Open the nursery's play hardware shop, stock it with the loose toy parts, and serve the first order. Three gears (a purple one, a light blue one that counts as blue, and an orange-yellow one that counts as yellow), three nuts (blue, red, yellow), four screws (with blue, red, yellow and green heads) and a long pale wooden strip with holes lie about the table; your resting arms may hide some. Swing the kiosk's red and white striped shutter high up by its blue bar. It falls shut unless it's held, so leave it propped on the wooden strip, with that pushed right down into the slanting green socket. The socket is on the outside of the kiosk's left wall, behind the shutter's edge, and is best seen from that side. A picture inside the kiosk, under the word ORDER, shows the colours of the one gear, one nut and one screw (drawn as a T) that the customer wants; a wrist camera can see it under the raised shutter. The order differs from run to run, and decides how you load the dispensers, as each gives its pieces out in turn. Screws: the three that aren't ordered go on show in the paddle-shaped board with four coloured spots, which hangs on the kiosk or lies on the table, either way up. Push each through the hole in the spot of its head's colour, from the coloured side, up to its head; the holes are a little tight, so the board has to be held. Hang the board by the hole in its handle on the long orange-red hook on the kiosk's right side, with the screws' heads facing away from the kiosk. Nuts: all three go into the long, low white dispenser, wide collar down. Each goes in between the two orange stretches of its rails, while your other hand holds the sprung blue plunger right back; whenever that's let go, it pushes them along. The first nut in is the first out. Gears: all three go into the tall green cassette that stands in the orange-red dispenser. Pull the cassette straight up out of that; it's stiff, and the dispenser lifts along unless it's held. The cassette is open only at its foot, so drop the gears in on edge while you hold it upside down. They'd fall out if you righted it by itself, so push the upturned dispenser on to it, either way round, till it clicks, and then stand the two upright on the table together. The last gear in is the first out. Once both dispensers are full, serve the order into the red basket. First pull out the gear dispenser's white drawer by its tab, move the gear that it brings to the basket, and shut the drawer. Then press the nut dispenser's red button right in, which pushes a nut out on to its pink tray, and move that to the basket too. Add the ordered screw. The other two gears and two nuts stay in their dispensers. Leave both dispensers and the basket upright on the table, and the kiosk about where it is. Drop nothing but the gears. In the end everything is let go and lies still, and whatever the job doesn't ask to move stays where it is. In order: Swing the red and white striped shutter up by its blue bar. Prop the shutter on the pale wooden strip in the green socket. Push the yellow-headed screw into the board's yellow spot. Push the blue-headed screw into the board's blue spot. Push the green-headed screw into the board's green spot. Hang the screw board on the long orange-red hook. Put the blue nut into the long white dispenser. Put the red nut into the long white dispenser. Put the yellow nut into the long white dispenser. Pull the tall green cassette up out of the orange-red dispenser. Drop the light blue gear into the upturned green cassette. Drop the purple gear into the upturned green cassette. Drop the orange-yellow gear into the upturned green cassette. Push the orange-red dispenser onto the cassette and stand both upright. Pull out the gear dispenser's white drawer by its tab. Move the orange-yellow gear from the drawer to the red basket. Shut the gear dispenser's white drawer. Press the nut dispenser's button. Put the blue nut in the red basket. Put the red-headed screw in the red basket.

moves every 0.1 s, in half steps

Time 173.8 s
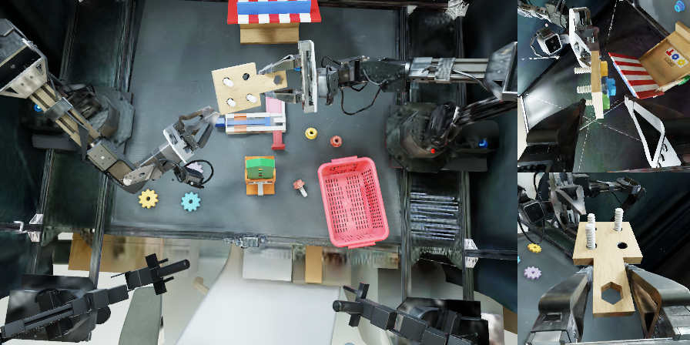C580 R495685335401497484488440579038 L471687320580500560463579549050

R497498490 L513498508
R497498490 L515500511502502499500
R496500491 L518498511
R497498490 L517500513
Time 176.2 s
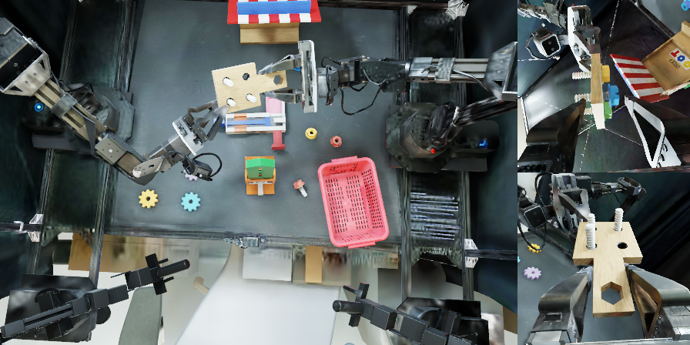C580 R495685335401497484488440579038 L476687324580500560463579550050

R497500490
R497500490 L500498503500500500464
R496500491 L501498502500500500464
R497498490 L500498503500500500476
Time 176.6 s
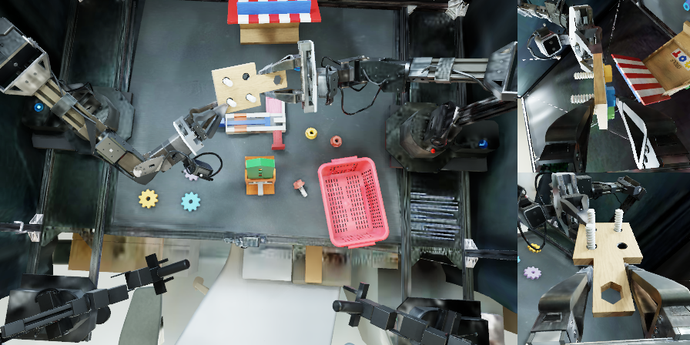C580 R495685336401497484488440579038 L476686324581499559464579550027

R497498490 L498502504500498500488
R497498490 L498502504500498500488
R497498490 L500502503500498500488
R497498490
R497498490 L498502504
R497498490 L498502504
R497498490 L498500504
R497498490 L498502504
R497498490 L498500504
R497498490 L498502504
R497498490 L498502504
R497498490 L498502504
R497498490 L498502504
R497498490 L498502504
R497498490 L498502504
R497498490
R497498490
R497498490 L498502504
R497498490
R497498490
R497498490
R497498490
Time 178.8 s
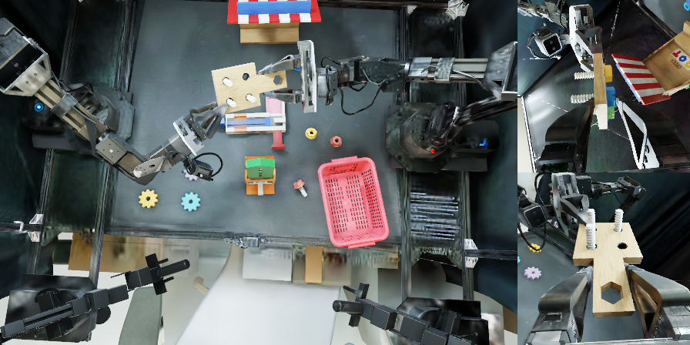C580 R495685335401497484488441580038 L476686324580499559464579550026

R499498491
R499500491
R500498493
R500498493
R500498493
R500500493
R500500493
R500498493
R500500493
R498500494
R500498493
R500498493
R500498493 L500500503500502497490
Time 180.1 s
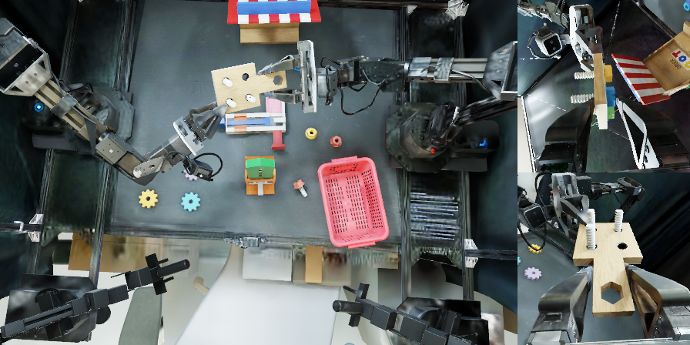C580 R495685335401497483488441580038 L476686324580499559465579550026

R500498493 L500504503502504496490
R500498493 L499508508502508489490
R500498493 L497512510504510485490
R500498493 L498514511503512480490
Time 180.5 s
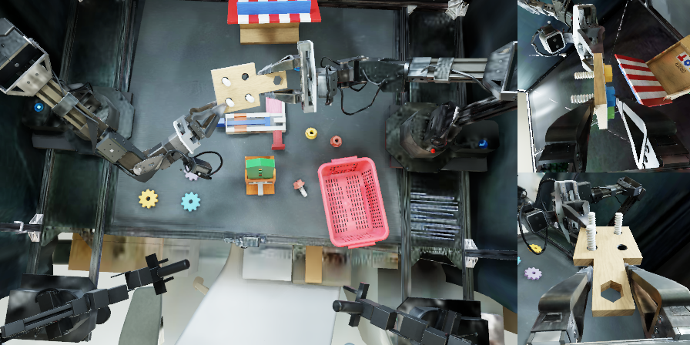C580 R495685335401497483488441580038 L476687325582494556471581552026

R498498494 L498516514505514479490
R500498493 L499516516506516478490
R499500496 L501516514506516478490
R498498494 L501516514506516478490
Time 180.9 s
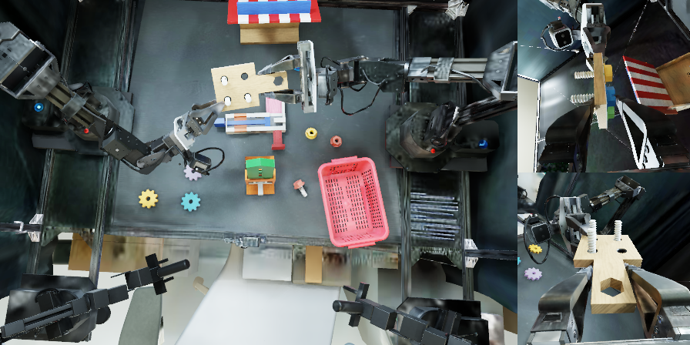C580 R495685335401497483488441580038 L476691327586480547489583555026

R498498494 L502516516505516479490
R499500496 L503516515506516481490
R499500496 L504516512504514482490
R499500496 L503512510503512488490
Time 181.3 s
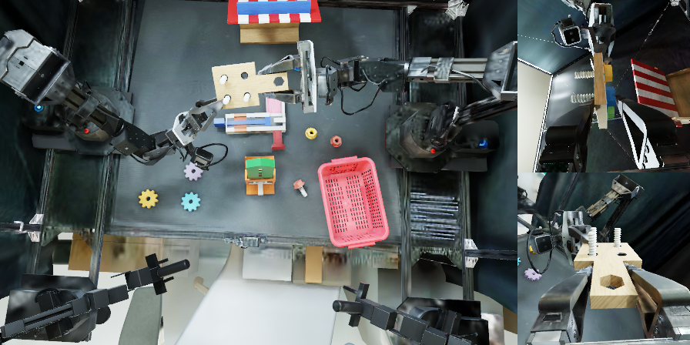C580 R495685335402497483488441580038 L476693329587468538505582557026

R499500496 L503510508501508492490
R499500496 L501506504502504496490
R499502496 L501506504
R499500496 L501504502500500500518
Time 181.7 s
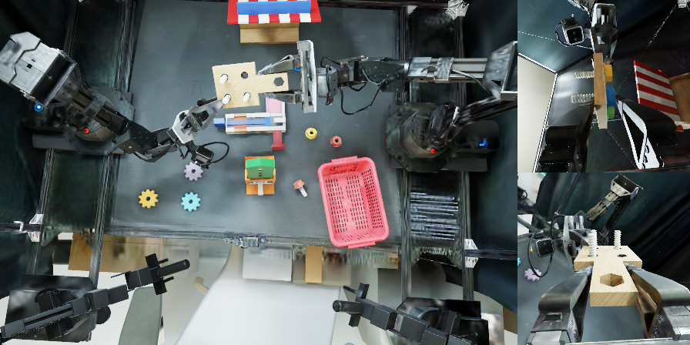C580 R495685335402497483488441580038 L476694330587465536509581558028

R499502496 L500504503500500500518
R499502496 L500504500500500500513
R501504502 L499502496
R501506502 L499500496
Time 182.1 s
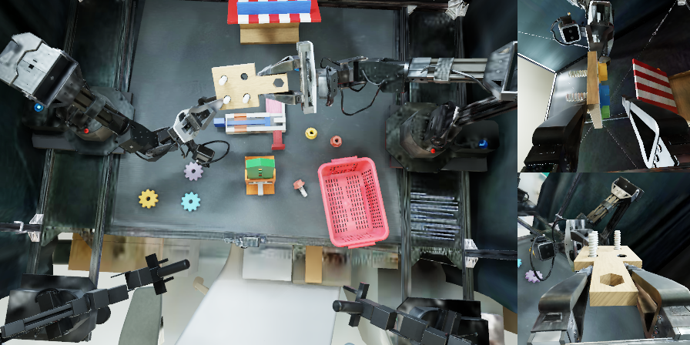C580 R495684334402496482488441580038 L476694331586465537508581558043

R500506503 L499500496
R501506502 L499500496
R501508502 L499502496
R501504502 L501502494
R501504502 L501498494
R501506504
R500506503 L495502494
R501504502 L489506491
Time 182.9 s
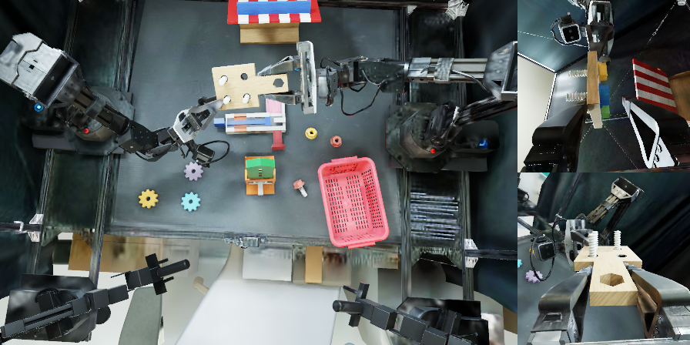C580 R495684334402496482488441580038 L476694331586465537508581558043

R500504503 L477512485
R501506504 L466516477
R500504507 L460518472
R503506510 L457518472
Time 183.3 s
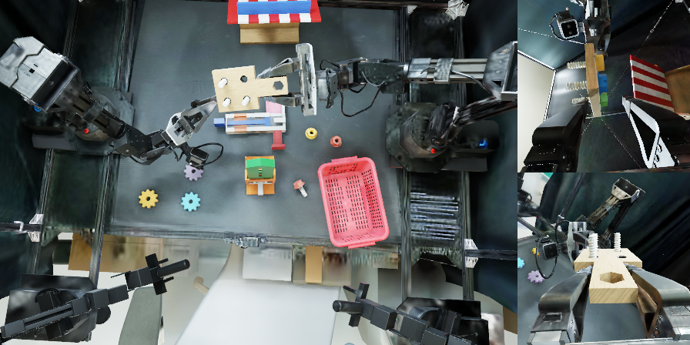C580 R495684333402496480486440579038 L470696330585465538507581558043

R497496530505512496490 L467516475500506503500
R492492547508518494490 L475512476501506502500
R488474583516532491490 L487506482
R488458613522542489490 L492502486
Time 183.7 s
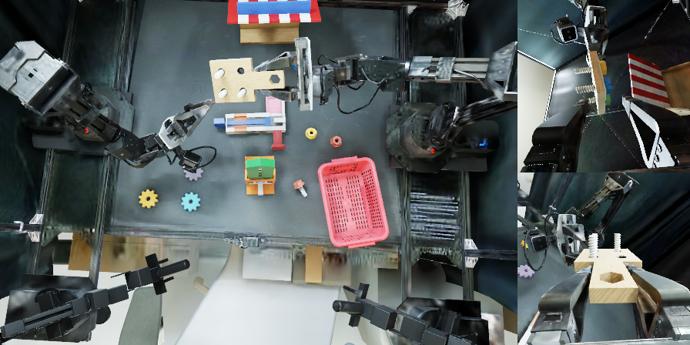C580 R493683336401500487490437577038 L467698328586465538507581558043

R499440642524554485490 L497502485
R511434662523560484490 L497502485
R533424664520564480490 L498502484501506502500
R547420661518564480490 L497502485500506500500
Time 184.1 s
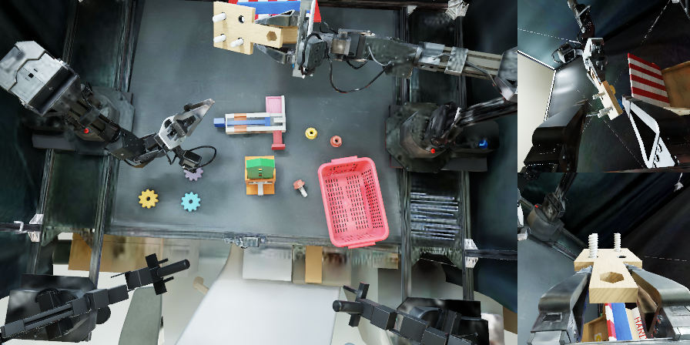C580 R493670360403510521507427568038 L467698328586465538507581558043

R566420652515562479490 L497500485
R580424647509562479490 L498500484500506500500
R592444643500562476490 L497502485
R599462643490564475490 L497502485
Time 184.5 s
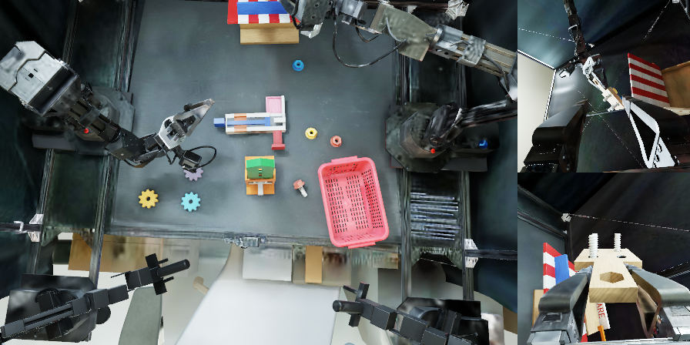C580 R505658382417520553519422560038 L467698328585465538507581558043

R605492641479566471490 L498502484501506502500
R609514641471566467490 L498502484501506502500
R617536627463564463490 L498500484501506502500
R625542614459564463490 L498500484501506502500
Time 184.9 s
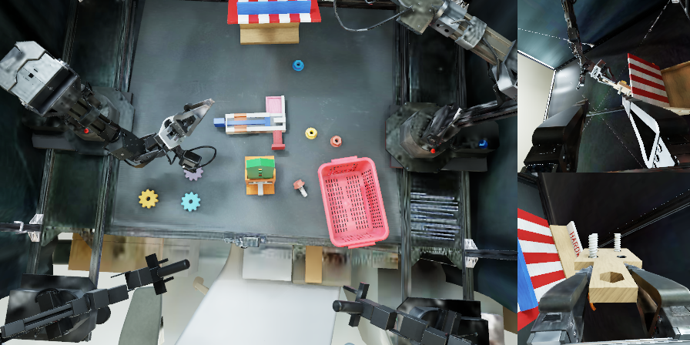C580 R519659400442541571527428564038 L467698328586465539507581558043

R631544588453560462490 L498500484
R634546569449558463490 L497500485
R635540540445554466490 L497500485
R638538523441552466490 L498500484
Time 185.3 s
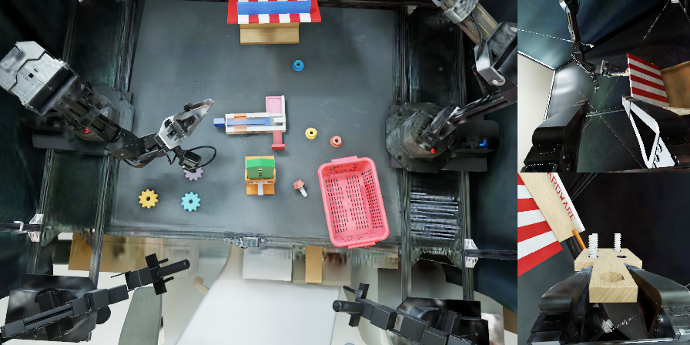C580 R541667411481574564538445575038 L467698329586466538507581558043

R626536507440540469490 L497498482500506500500
R615538498439528470490 L498498484
R586560507444504477490 L498498484
R561580515445484483490 L498498484500506500500
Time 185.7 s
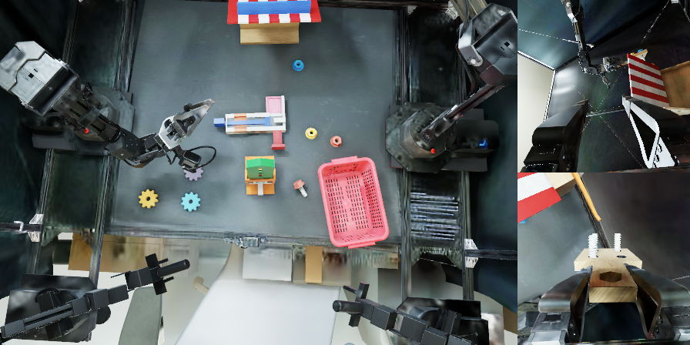C580 R555676411499593536537467587038 L467698328586466538507581558043

R536610536454464494490 L498498484500506500500
R524630547459450505490 L498498484
R520636548465450516490 L498500484500506500500
R522632544468454521490 L497498485
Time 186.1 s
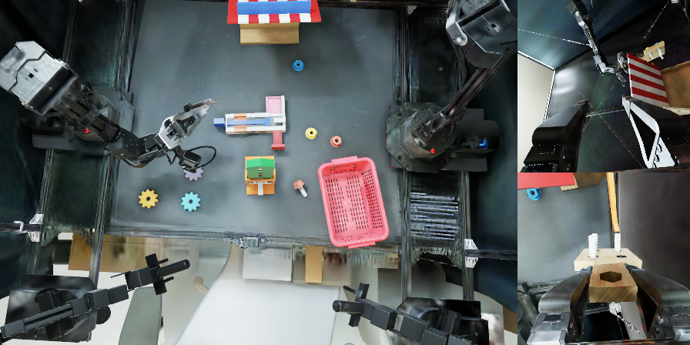C580 R555697419488599512507489599038 L467698329586466538507581558043

R513604532477468519490 L498498484500506500500
R506580523483480517490 L498498484500506500500
R494544509488490511490 L498498484500506500500
R490524503492496506490 L498498484500506500500
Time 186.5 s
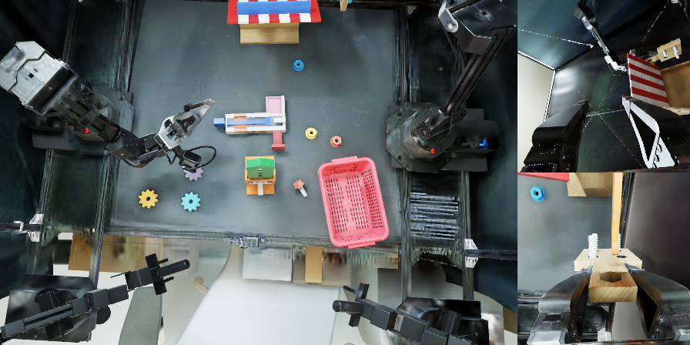C580 R552710423478597501494497600038 L467698329586466539507581558043

R494508499 L498498484500506500500
R497498500 L498500484500506500500
R503496498 L498498484500506500500
R509496499 L498498487
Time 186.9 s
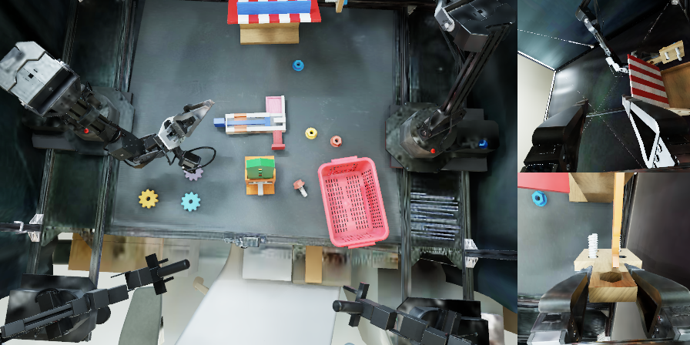C580 R550711423477597501493498600038 L467698328586466538507581558043

R513496501 L498498487
R516496501 L499500488
R514496499 L499498488
R516496498 L499498488
R516496498 L497498490
R516496498 L499498488
R516496498 L499498488
R516496498 L499498491
R514496499 L499498491
R513496498 L497498490
R513496498 L499500491
R513496501 L497498490
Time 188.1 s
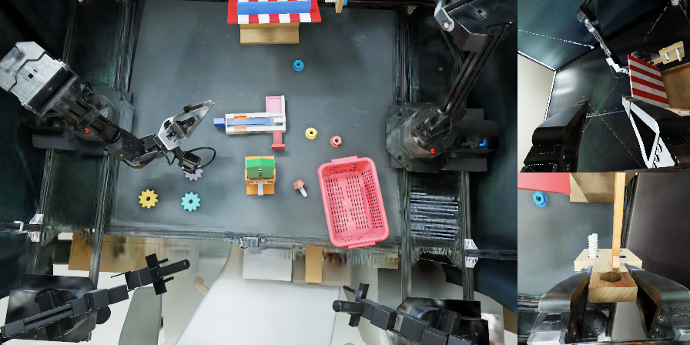C580 R550711423477597500493498600038 L467698328586466538507581558043

R513498501 L499498491
R513496501 L499498488
R513496501 L497498490
R513496501 L499498491
R513498501 L499498491
R511496502 L497498490
R511494502 L497498490
R511498502 L499498491
R510496500 L499498488
R510496503 L499498491
R511498502 L499498491
R510496500 L497498490
R510498500 L499498491
R510498500 L499498491
R510498500 L497498490
R510498500 L497498490
R508496501 L499500491
R507496500 L499498491
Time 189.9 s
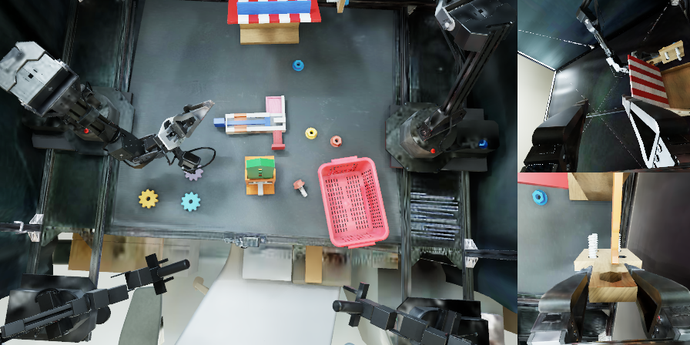C580 R551711423477597500494499600038 L467698328586466538507581558043

R502496499 L497498490
L497498490
L499498491
R503498500500502503490 L499498491
R502498499499502508490 L499498491
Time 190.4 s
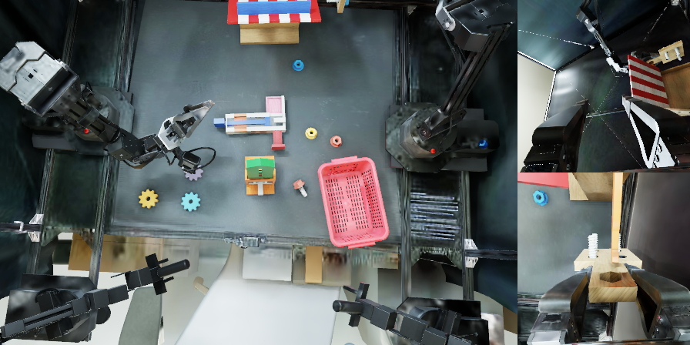C580 R551711423476597499494499600038 L467698328586466538507581558043

R504498499498502511490 L499498491
R504500499497502512490 L499498491
R504500499497502507490 L499498491
L497498490
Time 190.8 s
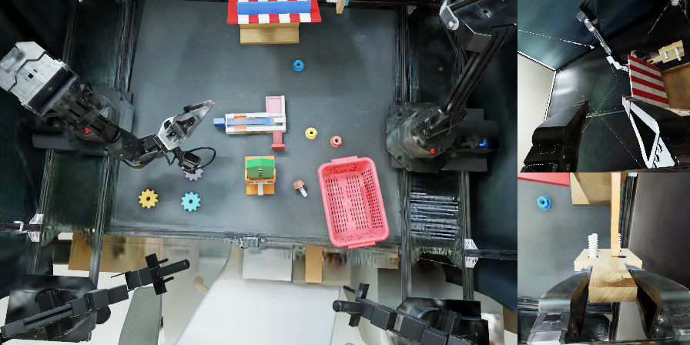C580 R552711423471596498495501600038 L467698328586466538507581558043

L497498490
L499498491
R497498502 L498498494
R496498505 L498498494
R498496504 L498498494
R496496505 L498498494
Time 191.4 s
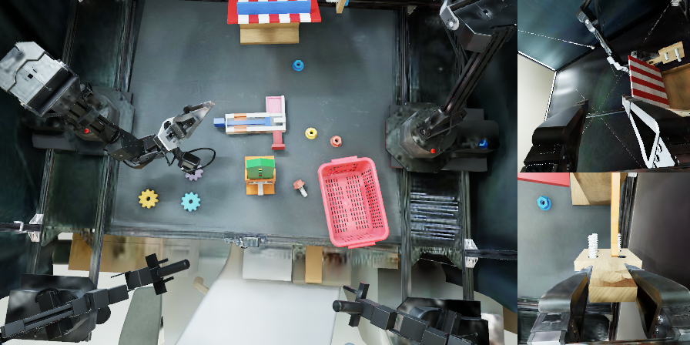C580 R552711423471596498495500600038 L467698327586466537507581558043

R496500505 L499498496
R496500505 L499498496
R495500504 L498498494
R498500504 L499500496
R495500504 L499500496
R498502504 L499498496
R498502504 L499500496
R498500504 L499500496
R496500505 L499500496
R498500504 L499500496
R498500504 L499500496
R498500504 L499500496
R495502504 L499500496
R498502504 L499500496
R497502502 L499498496
R497502502 L498498497
R497502502
R497504502
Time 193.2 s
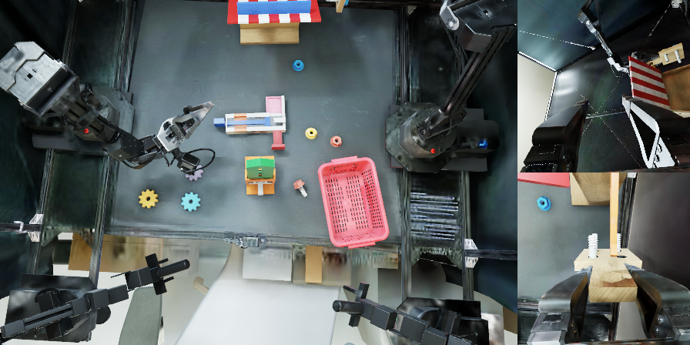C580 R552710423471596499495500600038 L467698327587466536508581558043

hold
hold
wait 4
R500504500
R499510498
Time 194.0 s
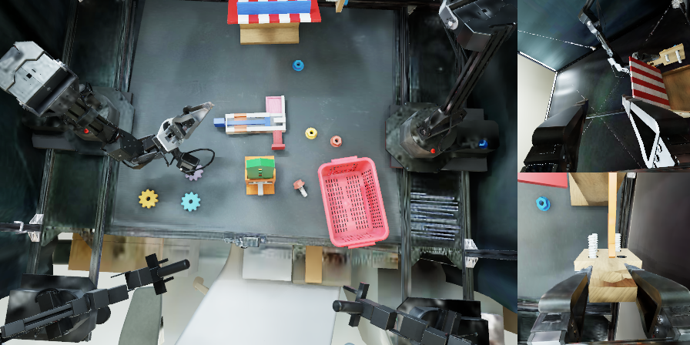C580 R551711423471596499495500600038 L466698327587466536508581558043

R502510499
R503510498
R501510494
R502508496
R502502496
R500496497
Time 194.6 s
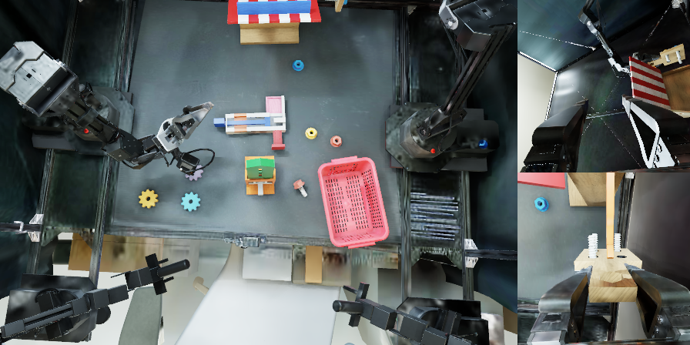C580 R551711424470595499496500600038 L466698326587466536508581558043

hold
hold
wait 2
R502508499
R502516496
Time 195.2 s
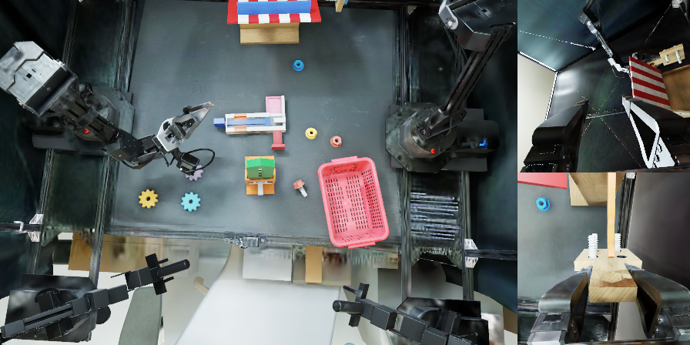C580 R551711423470596499495500600038 L466698326587466536508581558043

R504514495
R503510493
R504504495
R502502496
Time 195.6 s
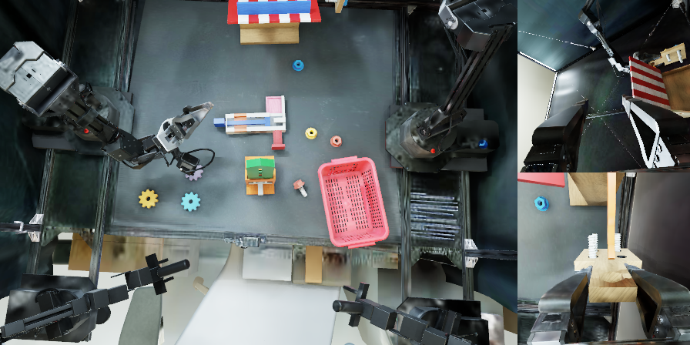C580 R551712423471596499496500600038 L466698326587466536508581558043

R500496497
R499486498
R497488500
R498490501
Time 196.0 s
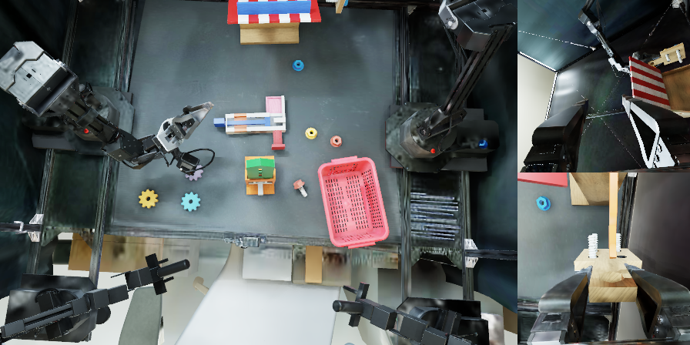C580 R551711423471596498495501600038 L466698326587466536508581558043

R500494500
R498496501
hold
R501496502
R498496501
hold
R498496501
R498494501
R498496501
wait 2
R497498500
R496498501
R487500499
R479502498
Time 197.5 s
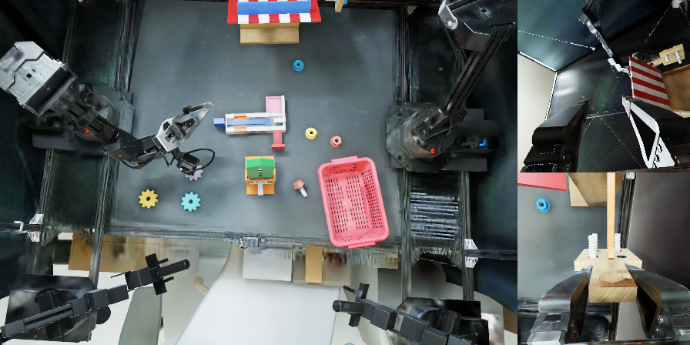C580 R551710423470596499496500600038 L466698326587466536508581558043

R475504496
R473506497
R474504499
R476504500
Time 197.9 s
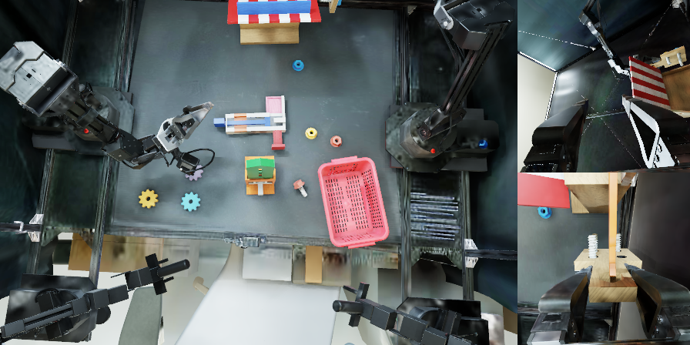C580 R546711423470596498496501600038 L466698326587466536508581558043

R478504501
R481506501
R483506500
R483508500
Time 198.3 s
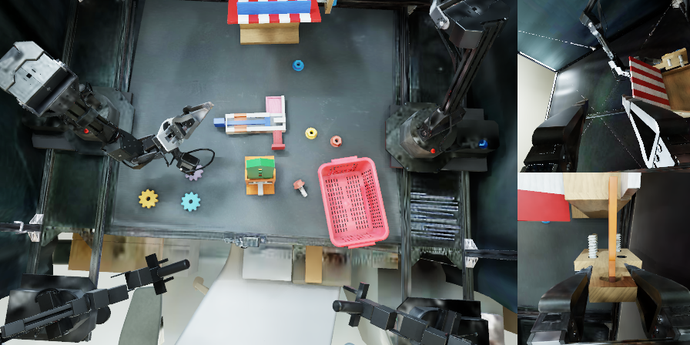C580 R543712423471596498496501600038 L466698326587466536508581558043

R483508500
R481508501
R486508501
R490510500
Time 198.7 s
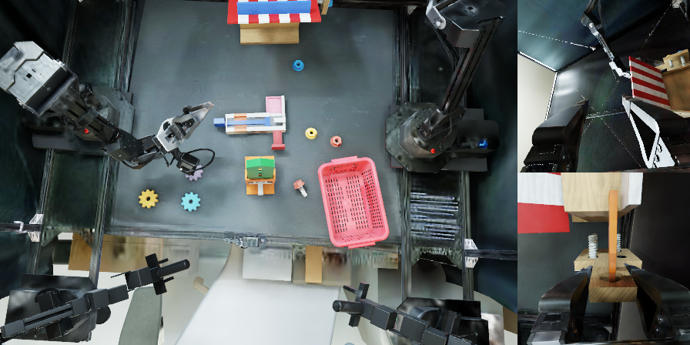C580 R541713423470596498496500600038 L466698326587466536508581558043

R493508500
R497510500
R497508500
R499508498
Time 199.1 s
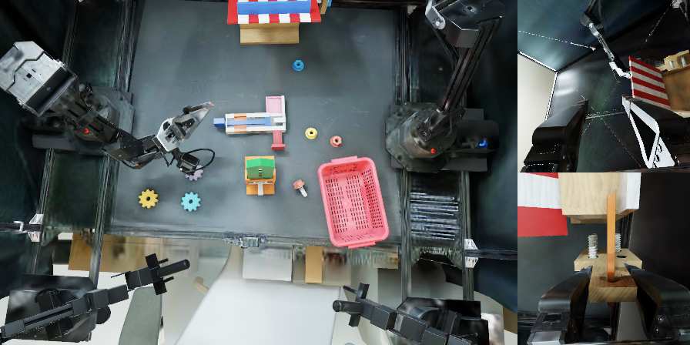C580 R540713423470595499496500600038 L466698326587466536508581558043

R498508497
R499506496
R502506496
R503502498
R503502498
R503504498
R503504498
R503504498
R503502498
R503504498
R503504498
R503504498
R503504498
R503504498
R503504498
R503504498
R503504498
R503502498500500500516 L501500512496492501500
R503502498500500500516 L502502520491486501500
R503502498500500500512 L501506542478470504500
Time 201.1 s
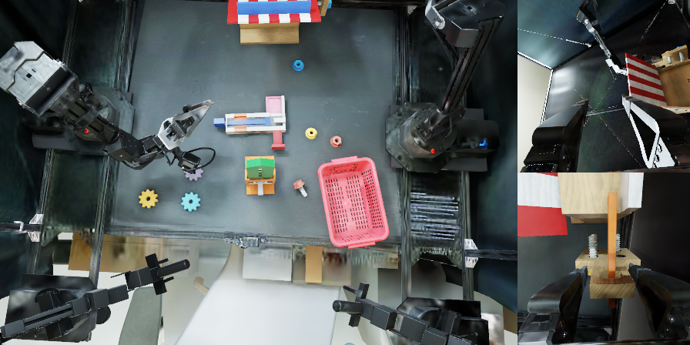C580 R540714423470596498496500600051 L466699329585468543504583555043

L497510557467460506500
L487524561457452512500
L480534561451448514500
R502492499 L473548544445450516500
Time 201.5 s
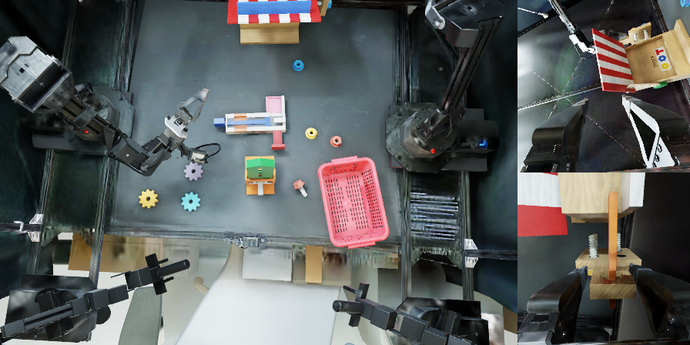C580 R540714423471596498496500600052 L463704340569488571485594531043

R504484499 L467556533440452516500
R506470498 L464562509436458517495
R510456503 L463564493433460517495
R514444505 L463566470431466518500
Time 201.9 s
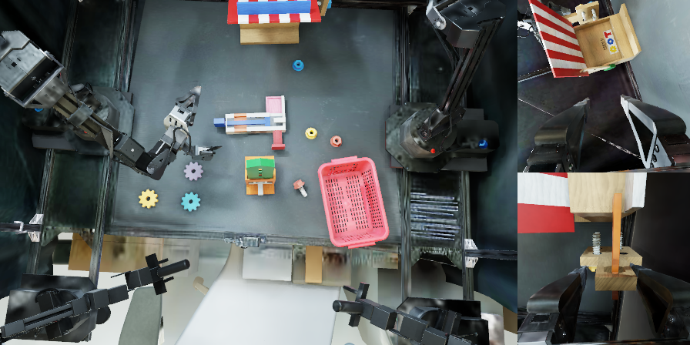C580 R541710422471596497494501600052 L456715342547524585471595489039

R519438509 L464564454430468516500
R505436506505500506500 L467560430429474514500
R488436504507500513500 L469554416426476514500
R446434497512500526500 L474544396425480512500
